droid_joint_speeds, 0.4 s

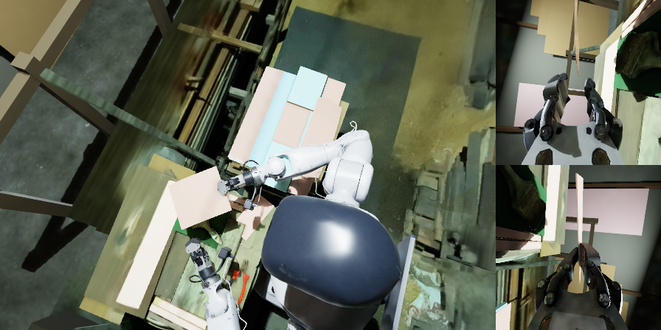R joints -101 -42 70 -117 -149 1 -6, 391 -125 193, 74 65 -17, 12 12 99, 2. L joints 61 -39 -17 -96 128 35 -4, 411 100 167, 73 -69 1, -12 -13 -98, 29. Camera 214 18 1296, 9 -25 -96, -93 -36 0

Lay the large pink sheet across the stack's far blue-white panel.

[-0.30, 0.18, 0.28, -0.01, 0.17, 0.16, 0.07, 1.00, 0.07, 0.21, 0.00, -0.13, -0.04, 0.09, 0.04, 0.75]
